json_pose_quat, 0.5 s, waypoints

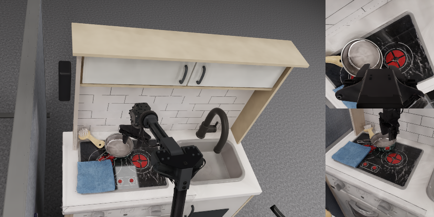R 360 39 82, 1 -1 -100, -46 -89 0, 37. Camera -208 243 886, 63 -30 -72, -18 -96 24
{"arm": {"position": [0.360, 0.039, 0.082], "rotation": [0.003, 0.972, -0.234, 0.006], "gripper": 0.037}}

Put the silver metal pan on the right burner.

{"arm": {"position": [0.362, 0.038, 0.038], "rotation": [0.004, 0.971, -0.239, 0.002], "gripper": 0.036}}
